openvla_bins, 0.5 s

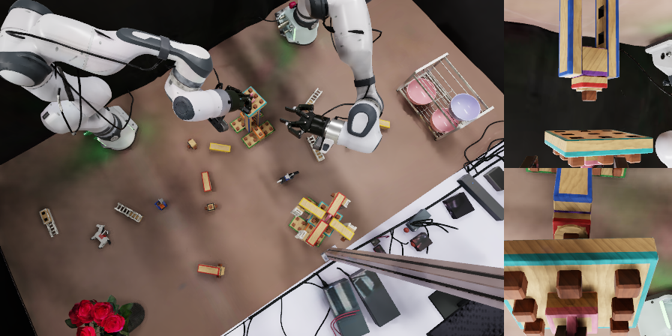R -12 -265 1093, 52 -28 80, -67 -72 18, 6. L 129 -206 1119, -88 -35 33, -43 88 -21, 49. Camera 1329, 0 -23 -97

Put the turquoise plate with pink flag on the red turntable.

129 128 128 128 128 128 0 128 128 128 128 128 128 141
